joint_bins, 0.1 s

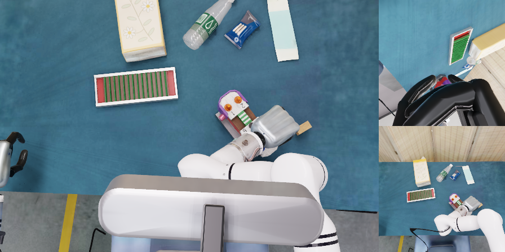R joints 97 -95 26 -84 60 111 -42, 392 -190 160, 27 21 -94, 66 -75 2, 85, tips -31 84 132, -40 152 140, -43 79 92, -54 79 74, -68 84 61. L joints -11 -69 8 -91 79 95 7, 320 420 187, 42 -61 -67, 88 9 47, 18, tips 29 97 114, 53 115 133, 49 78 87, 63 78 74, 72 83 55. Camera 209 1 1117, 19 1 -98, 3 -100 0

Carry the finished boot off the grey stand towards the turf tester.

129 126 128 132 128 127 127 228 128 128 128 128 128 128 128 128 128 128 128 128 128 128 128 128 128 128 128 128 128 128 46 128 128 128 128 128 128 128 128 128 128 128 128 128 128 128
